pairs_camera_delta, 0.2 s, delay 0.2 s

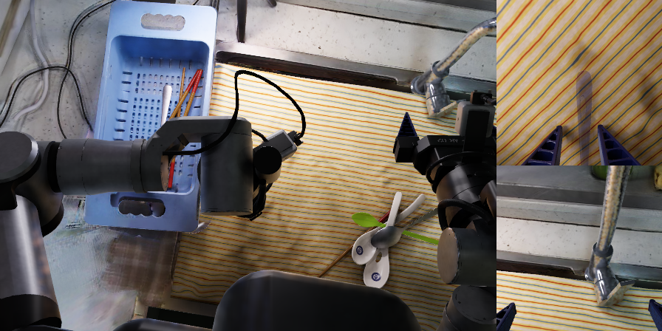R 293 -73 934, 0 -69 72, 100 1 1, 103. L -17 44 1054, 8 14 99, 58 80 -16, 30. Camera 1056, 0 -20 -98

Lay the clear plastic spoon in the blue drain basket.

L: position x=+1 y=+3 z=+2 rotation rx=-0.2 ry=+0.1 rz=+0.2 grip=-4
